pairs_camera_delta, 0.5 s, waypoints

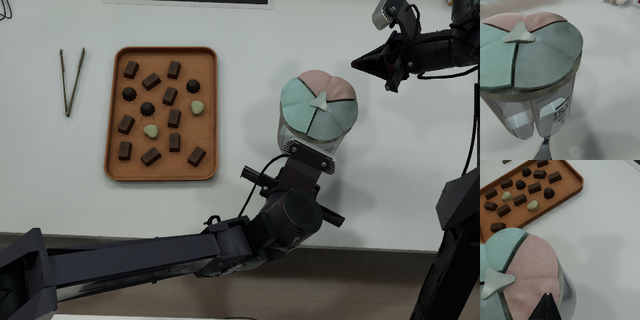R 201 -162 759, -78 1 63, 45 -68 57, 0. L 115 16 742, 43 -55 72, 88 45 -18, 0. Camera 830, 1 -38 -92

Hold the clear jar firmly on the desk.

R: position x=-5 y=+0 z=-2 rotation rx=-1.3 ry=-1.5 rz=-1.0 | L: position x=+7 y=-1 z=-1 rotation rx=-0.5 ry=-0.5 rz=+0.2
